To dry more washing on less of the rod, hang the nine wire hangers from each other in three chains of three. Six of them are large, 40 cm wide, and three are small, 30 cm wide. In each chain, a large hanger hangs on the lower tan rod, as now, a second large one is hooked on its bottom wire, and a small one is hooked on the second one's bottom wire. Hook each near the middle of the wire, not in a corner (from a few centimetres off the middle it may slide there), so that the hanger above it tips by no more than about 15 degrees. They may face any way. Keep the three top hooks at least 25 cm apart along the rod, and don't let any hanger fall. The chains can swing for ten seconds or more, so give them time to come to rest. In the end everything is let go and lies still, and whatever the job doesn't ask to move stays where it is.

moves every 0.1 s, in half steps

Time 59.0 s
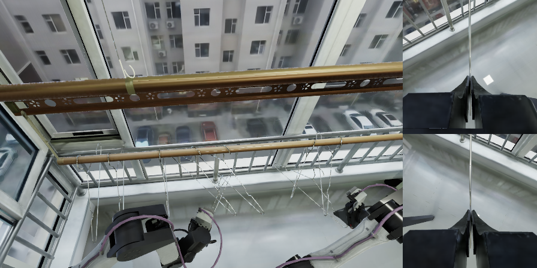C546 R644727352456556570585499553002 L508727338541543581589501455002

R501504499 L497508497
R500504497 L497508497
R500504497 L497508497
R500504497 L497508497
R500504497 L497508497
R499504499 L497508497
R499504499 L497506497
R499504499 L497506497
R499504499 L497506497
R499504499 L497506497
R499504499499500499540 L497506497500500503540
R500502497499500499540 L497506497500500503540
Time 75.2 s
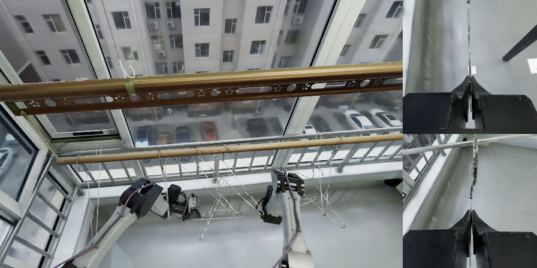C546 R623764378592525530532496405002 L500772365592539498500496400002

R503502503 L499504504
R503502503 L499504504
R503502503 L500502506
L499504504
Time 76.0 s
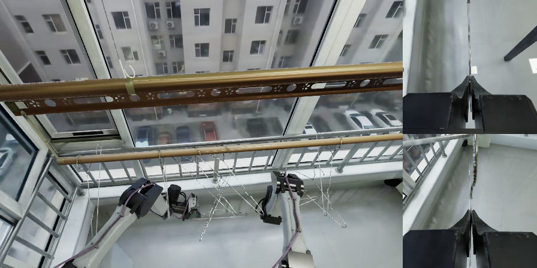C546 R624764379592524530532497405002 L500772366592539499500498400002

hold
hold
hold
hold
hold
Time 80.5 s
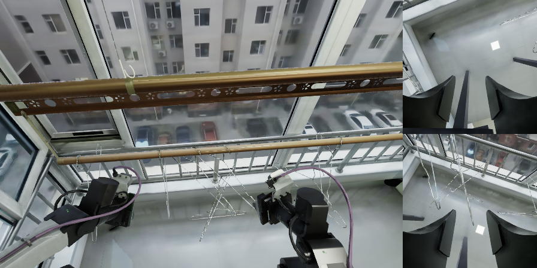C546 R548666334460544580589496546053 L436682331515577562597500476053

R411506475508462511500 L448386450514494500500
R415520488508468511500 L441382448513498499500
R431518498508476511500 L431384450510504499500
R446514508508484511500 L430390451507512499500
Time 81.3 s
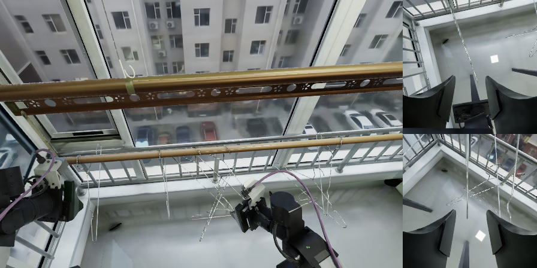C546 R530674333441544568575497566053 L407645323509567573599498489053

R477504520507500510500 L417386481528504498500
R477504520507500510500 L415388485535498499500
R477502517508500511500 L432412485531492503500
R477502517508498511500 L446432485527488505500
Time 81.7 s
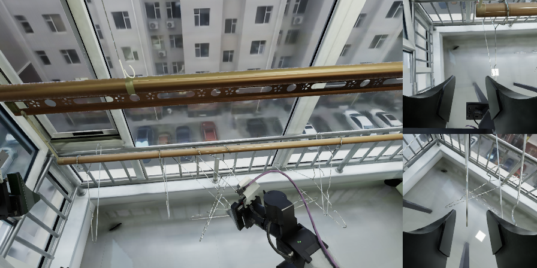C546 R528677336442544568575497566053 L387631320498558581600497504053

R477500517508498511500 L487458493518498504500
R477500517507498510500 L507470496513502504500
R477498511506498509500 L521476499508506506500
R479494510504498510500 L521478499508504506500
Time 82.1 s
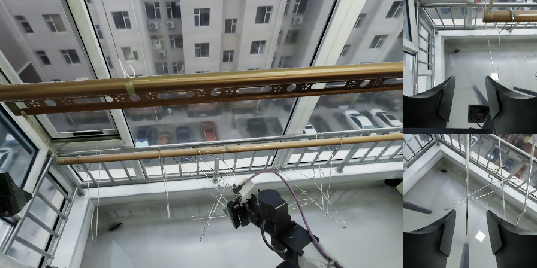C546 R525680338441544568575497567053 L384629320498555583600496505053

R486490505504498510500 L520478497507504504500
R490488501504498510500 L517478497507502504500
R492486500506498509500 L517482497506502506500
R493486499504498510500 L511488497
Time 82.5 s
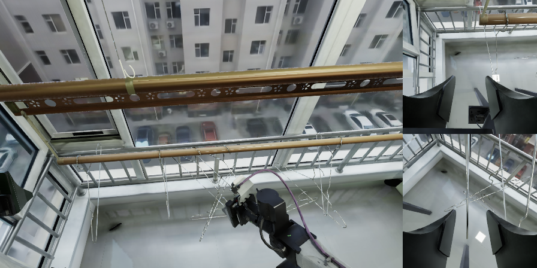C546 R525680339441543568575497567053 L386627320497553585600499504053

R493488499504498510500 L506494497
R493490496503498509500
R496494496503498506500
R496498496
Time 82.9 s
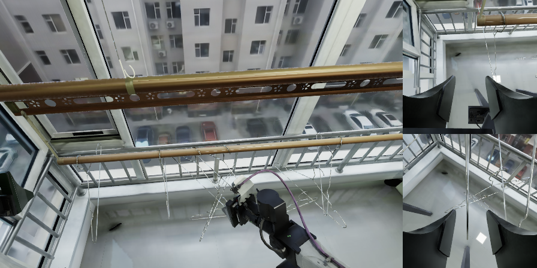C546 R524680339441542569575498566053 L387626320497552585600499504053

R496496496
R497494497
R497496497
R497500497
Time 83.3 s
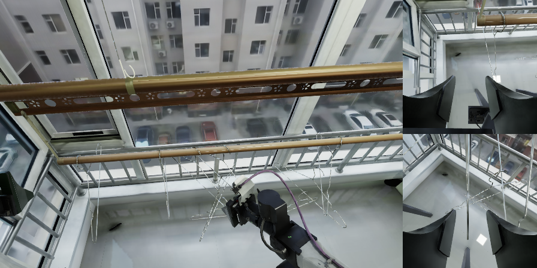C546 R524679339440541569575498566053 L387626320497552585600499504053

R497502497
hold
hold
R499502499499500501460
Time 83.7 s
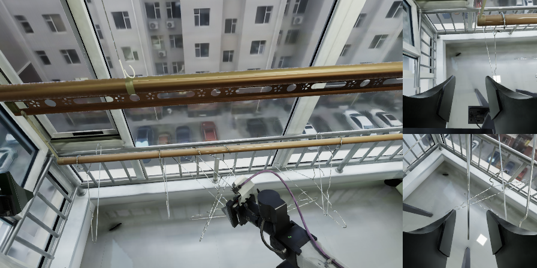C546 R524679339440541569575498567045 L387626319497552585600499504053

R499502499500500500460
R500502500500500500463
R500500500500500500486
hold
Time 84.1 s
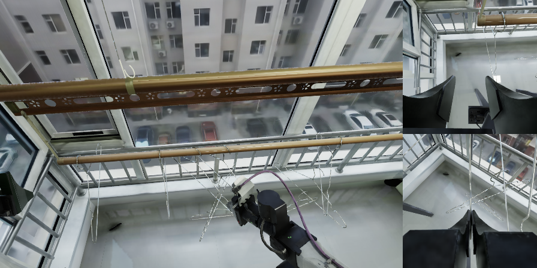C546 R524680338440541568574498567002 L387626319497552585600499504053

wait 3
R499480504499502499499
R496460504494504497499
R484434518500504500499
R476412532507504504499
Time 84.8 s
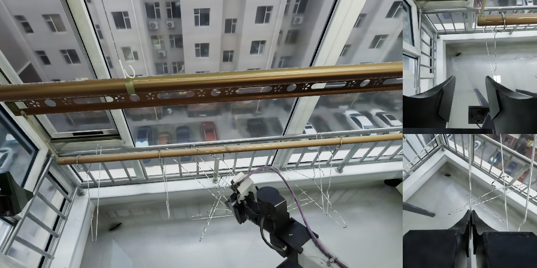C546 R522674339438540568574499568002 L387626319497552585600499504053

R470422549511506506499
R464440555510506504499
R458462560510506504499
R455472566513506507499
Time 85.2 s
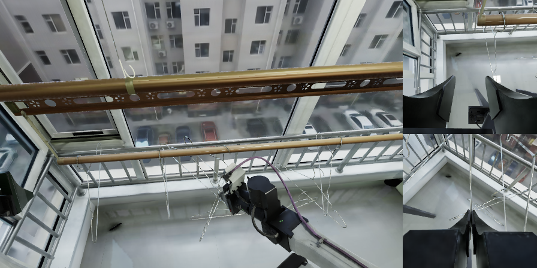C546 R516673344439543566573500568002 L387626319497552585600499504053

R462490567514512509499
R469498569517516512499
R471510559517528512499
R474528545514538511499
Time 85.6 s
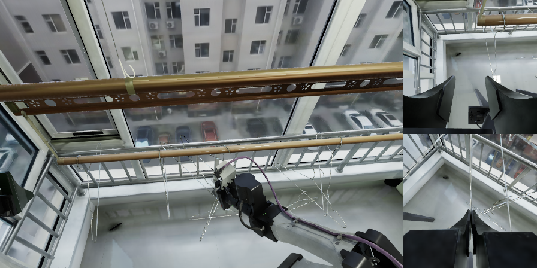C546 R511680351442543569577500564002 L387626319497552585600499504053

R464546532510542510499
R459550532508546514499
R452564531507546513499
R446578525506546511499
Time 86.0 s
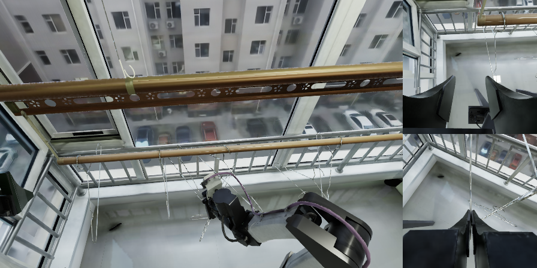C546 R503697349453548574584500554002 L387626319497552585600499504053

R445588518503540509499
R438584519504536510499
R432570522508532511499
R428570518507526510499
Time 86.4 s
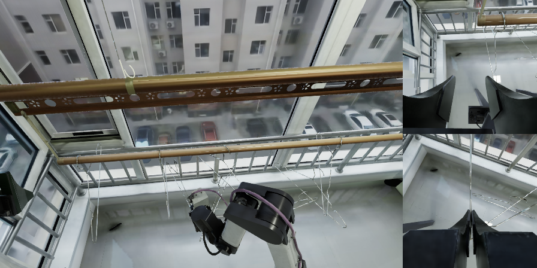C546 R494718346462553576589499546002 L387626319497552585600499504053

R428568509507520507499
R428568503508514506499
R424564496510504502499
R420562489511494500499
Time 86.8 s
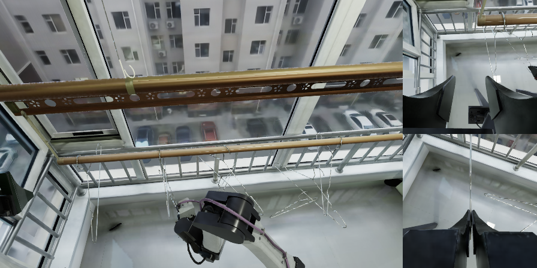C546 R481731343461553575589500546002 L387626319497552585600499504053

R410550485511486500499
R404542479513478502499
R398536473513470499499
R393534468511462494499
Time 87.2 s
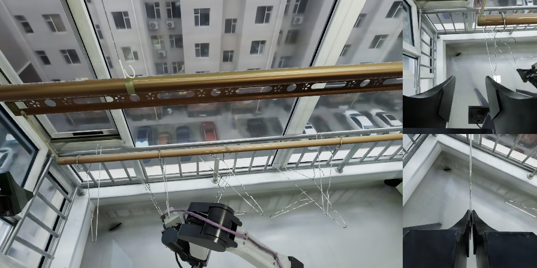C546 R465738339450549571582500557002 L387626319497552585600499504053

R386526463509456492499
R382520462507452490499
R380502463503454486499
R384494465499458482499
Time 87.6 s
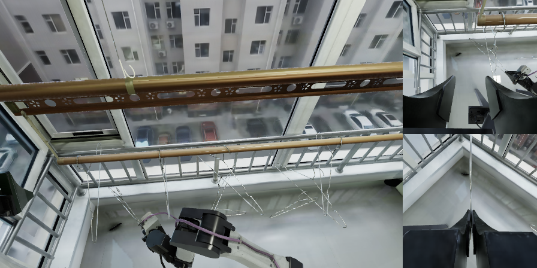C546 R443735334433544560567501574002 L387626319497552585600499504053

R401478473497466480499
R417466481497474480499
R448444495502484484499
R463416505506492492499
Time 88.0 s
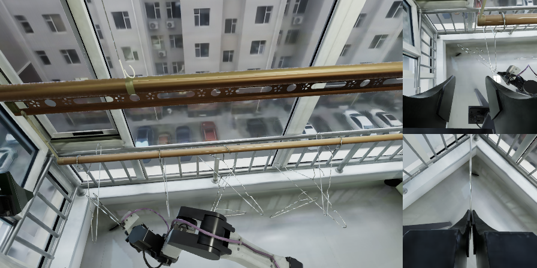C546 R430731331429549550558500582002 L387626319497552585600499504053

R476402512510498502499
R473394518511502511499
R480422517510502510499
R490452513507502504499
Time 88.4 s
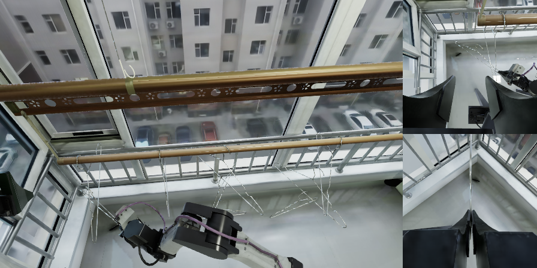C546 R427720332426545551557500582002 L387626319497552585600499504053

R494470511506502500499
R496474510506502500499
R497474511506502500499
R496472510506502500499
R496474510506502500499
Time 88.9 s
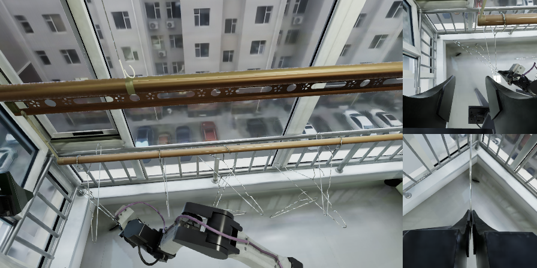C546 R427719332426544551557500582002 L387626319497552585600499504053

R496476510
R497486508
R500494508
R500500506
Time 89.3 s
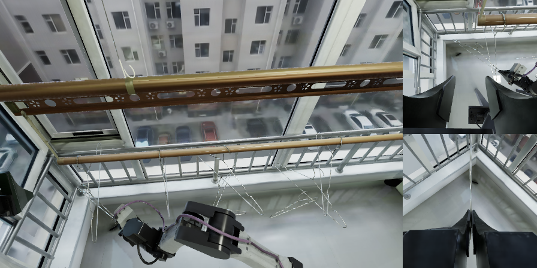C546 R427717333426544552557498582002 L387626319497552585600499504053

R499498504
R496496504
R497498503
hold
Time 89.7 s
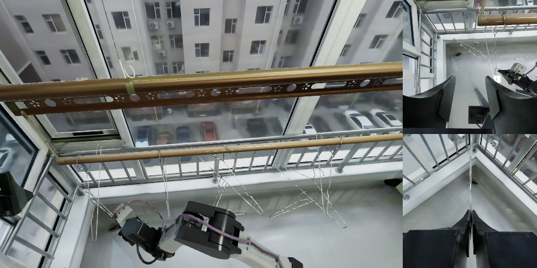C546 R427716333427543552557498582002 L387626319497552585600499504053

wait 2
R517490509500498503499
R534478515500494506499
R554480515501494504499
R562484518501496507499
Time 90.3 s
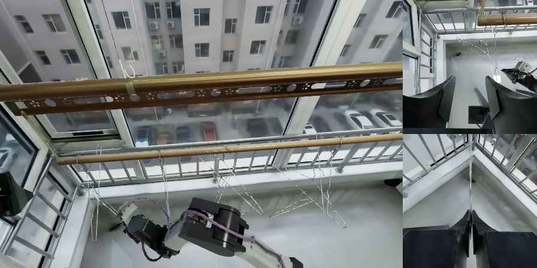C546 R433715335428544553558497581002 L387626319497552585600499504053

R542502512501496510499
R523520503500496508499
R497534494500494508499
R487552490499496507499
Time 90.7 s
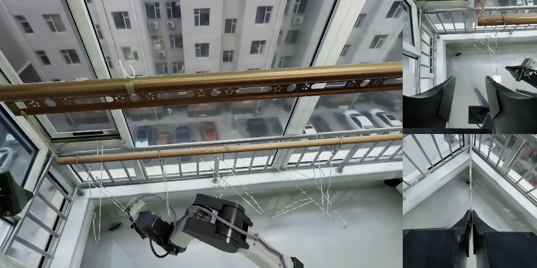C546 R436714339427541555560498580002 L387626319497552585600499504053

R493572484497494500499
R503586483496494496499
R506568483496494496499
R500544483497494500499
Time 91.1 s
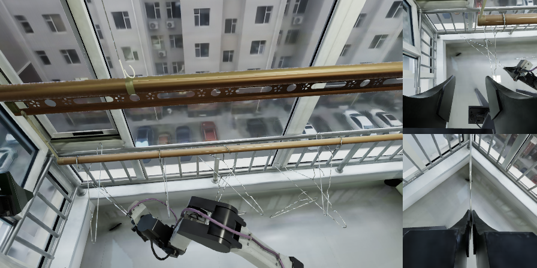C546 R437721338429543555560497580002 L387626319497552585600499504053

R497530486499494501499
R497528486499494501499
R497528486499494501499
R497528486499494501499
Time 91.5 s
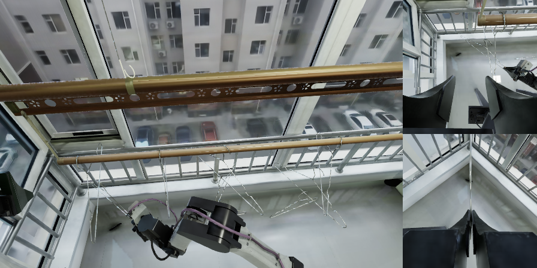C546 R437722338428543555560497580002 L387626319497552585600499504053

R497528486499494501499
R499522487
R496510490
R499506493
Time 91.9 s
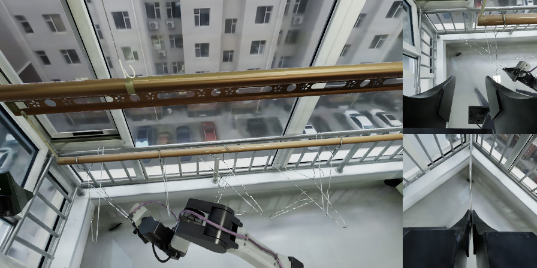C546 R436724337427542554558498581002 L387626319497552585600499504053

R500504494
R503504497
R503504500
R503504500
R503504500
R503504500
R503504500
R503504500
R503504500
R503504500
R503504500
R503504500499500499540
R503504500499500499540
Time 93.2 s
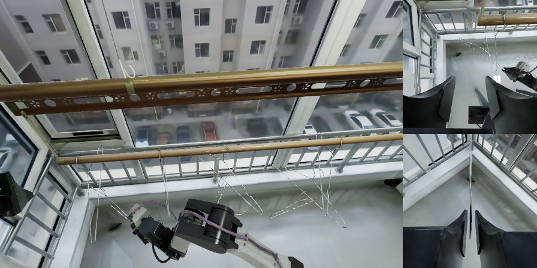C546 R436724337426542553558498582026 L387626319497552585600499504053

R503504500499500499540
R503502500499500499514
R503502500499500499508
hold
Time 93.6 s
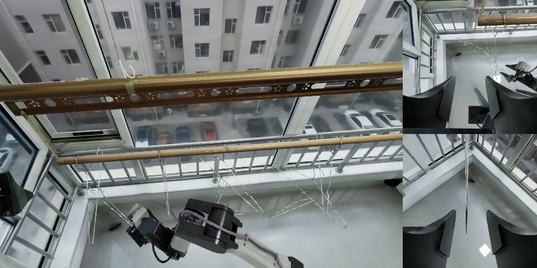C546 R436724337426542553558498582053 L387626319497552585600499504053

hold
hold
R523490489499504496500
R543476481497506494500
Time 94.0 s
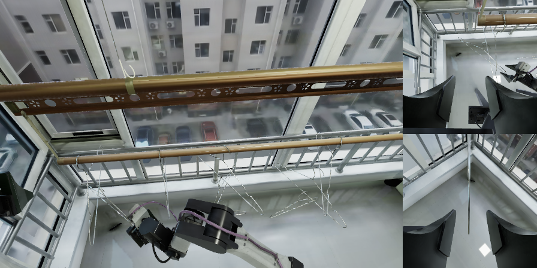C546 R438726336427544553557498582053 L387626319497552585600499504053

R568462470496512490500
R573434465496518493500
R557392467499532496500
R550374468499544496500
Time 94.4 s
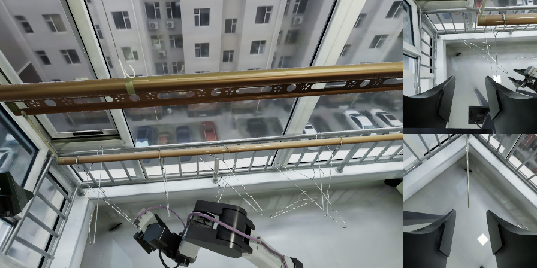C546 R447719329433549555562496579053 L387626319497552585600499504053

R550368465499554493500
R560376464497558489500
R570380468500558489500
R572372474506554492500
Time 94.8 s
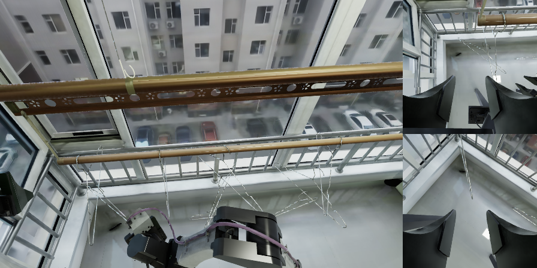C546 R450699320445550566576497565053 L387626319497552585600499504053

R582366481509548497500
R591362487511542500500
R591372501511540500500
R585382509508538500500
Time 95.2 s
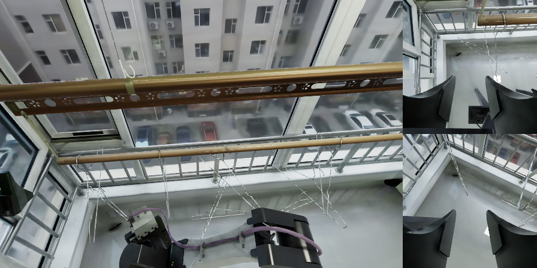C546 R458681315454548575585498553053 L387626319497552585600499504053

R579404521507534499500
R576422526507532499500
R580438536507536496500
R580442545507542493500
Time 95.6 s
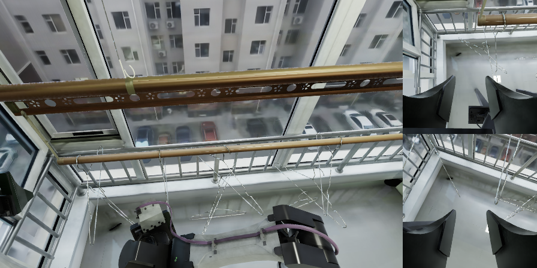C546 R465672317464548580590497543053 L387626319497552585600499504053

R570442557507544496500
R564444569508546500500
R554472576507538499500
R542500577506528494500
